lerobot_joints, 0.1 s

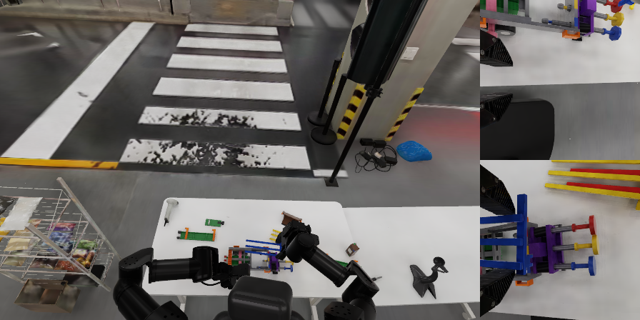R joints -40 -40 52 -110 -157 -60 -82, 439 -171 170, 3 25 -97, -99 14 1, 69. L joints -66 49 -98 -126 44 48 -14, 281 16 124, -2 -51 -86, -100 4 0, 34. Camera -95 78 1398, 69 -4 -72, -2 -100 3
{"right_j1.pos": -40.0, "right_j2.pos": -40.3, "right_j3.pos": 52.0, "right_j4.pos": -109.6, "right_j5.pos": -157.0, "right_j6.pos": -59.9, "right_j7.pos": -81.8, "right_grip.pos": 68, "left_j1.pos": -66.0, "left_j2.pos": 48.9, "left_j3.pos": -97.7, "left_j4.pos": -126.3, "left_j5.pos": 44.4, "left_j6.pos": 47.6, "left_j7.pos": -14.0, "left_grip.pos": 33}

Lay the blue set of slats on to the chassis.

{"right_j1.pos": -43.9, "right_j2.pos": -37.8, "right_j3.pos": 57.8, "right_j4.pos": -110.4, "right_j5.pos": -159.6, "right_j6.pos": -63.1, "right_j7.pos": -79.2, "right_grip.pos": 28, "left_j1.pos": -66.0, "left_j2.pos": 48.9, "left_j3.pos": -97.7, "left_j4.pos": -126.3, "left_j5.pos": 44.4, "left_j6.pos": 47.6, "left_j7.pos": -14.0, "left_grip.pos": 33}
